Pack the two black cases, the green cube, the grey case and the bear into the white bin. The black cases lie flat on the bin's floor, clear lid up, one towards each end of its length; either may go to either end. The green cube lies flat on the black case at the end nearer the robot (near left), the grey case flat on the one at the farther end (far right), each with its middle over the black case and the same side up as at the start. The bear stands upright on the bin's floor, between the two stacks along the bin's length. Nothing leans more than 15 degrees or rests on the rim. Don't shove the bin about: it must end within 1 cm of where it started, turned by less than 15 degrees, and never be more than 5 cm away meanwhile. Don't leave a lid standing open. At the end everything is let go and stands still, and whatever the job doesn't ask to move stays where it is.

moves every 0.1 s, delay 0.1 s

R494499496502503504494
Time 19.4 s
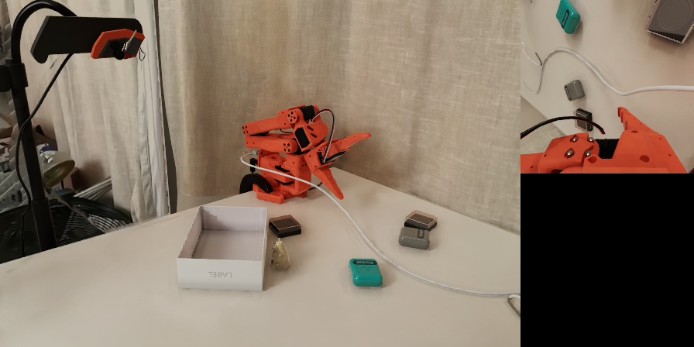C521 R537578427543578454445562556115

R487498492504506509494
R476498487509512515487
R468499484514515518487
R462500487519516517487
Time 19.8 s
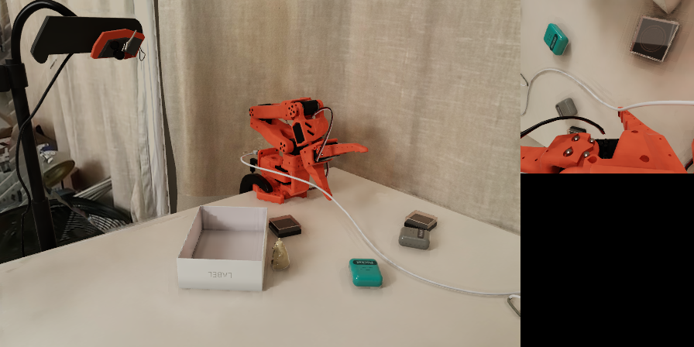C521 R530578423524588459445547569104

R460500491523516514487
R461503497524514509487
R462506501523513505487
R473509503517510501487
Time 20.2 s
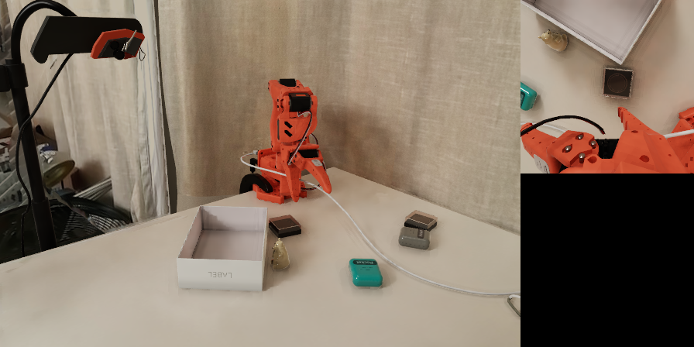C521 R513579419501599485457514589086

R484513504512506499487
R492508503506502499487
R497502501502501500487
R499500500500500500489
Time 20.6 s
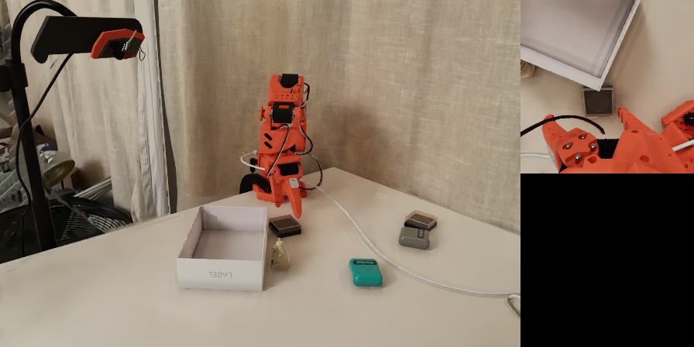C521 R508583420500600501464499593069

R499500500500500500493
hold
hold
hold
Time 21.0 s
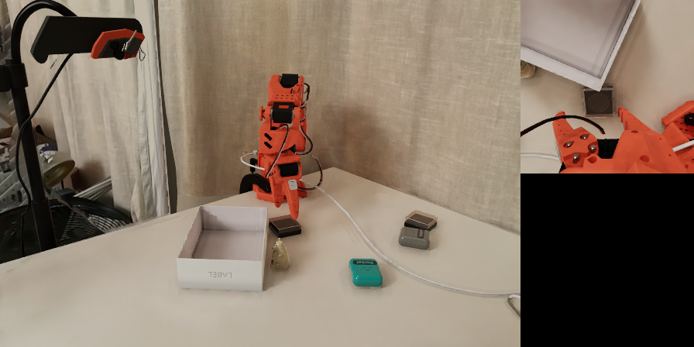C521 R507583420500600501464500593060

hold
R499508500
R500516500
R501519503
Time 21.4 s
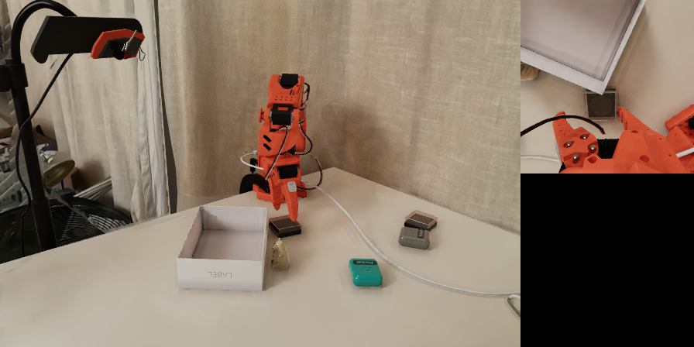C521 R507584419500600499464501593060

R501518502
R502510499501497500493
R504502495501496500493
R504500496500497500487
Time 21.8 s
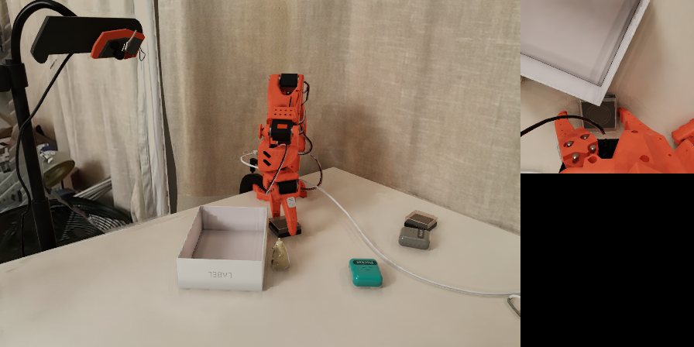C521 R507590419500600501464499593056

R503500498499498500487
R502500499499498500487
R502500499500499500487
R502500499500499500487
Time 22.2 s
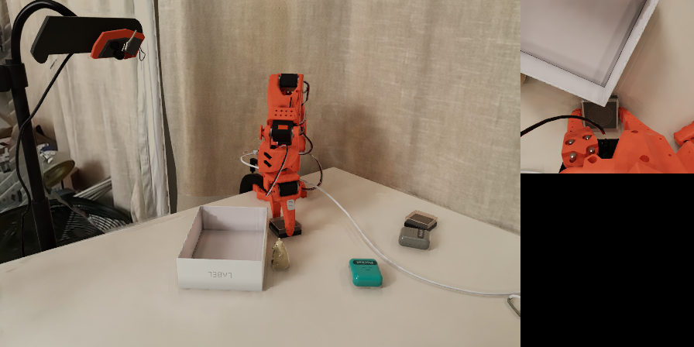C521 R507590419500600500463500593043

R502500500500499500493
R501500500500499500493
R500489500499500500493
R500477499
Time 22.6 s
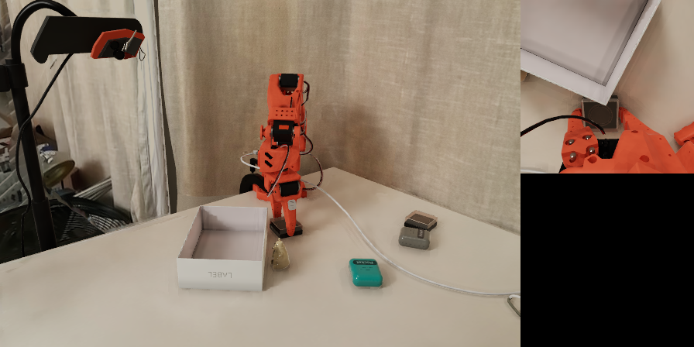C521 R508589419500600501462499592043

R500472498
R500474498
R500485499
R500494499
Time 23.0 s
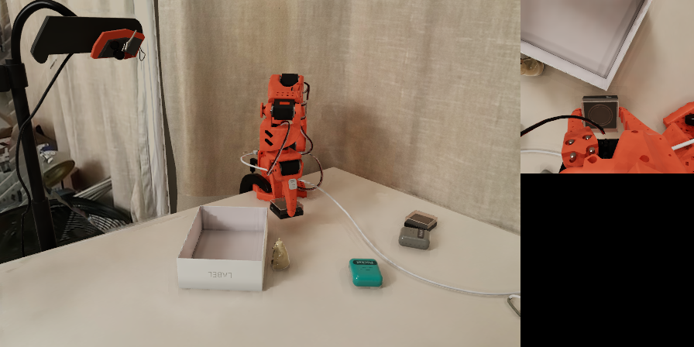C521 R508580418500600500462500592042

hold
hold
hold
R499488499
R499478499499499500490
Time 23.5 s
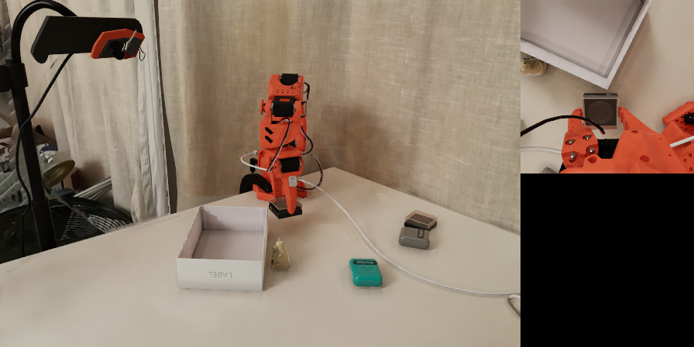C521 R508579418500600500462500592042

R490474492497485501490
R481475485496472502490
R473486484498468502490
R471495484500464502490
